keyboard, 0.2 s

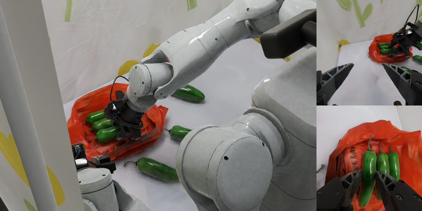R -113 1004 882, -42 90 12, -37 -29 88, 33. L -193 894 677, -30 58 76, 93 2 36, 79. Camera 1035, 0 71 70, 100 0 0

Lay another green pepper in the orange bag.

R> z15
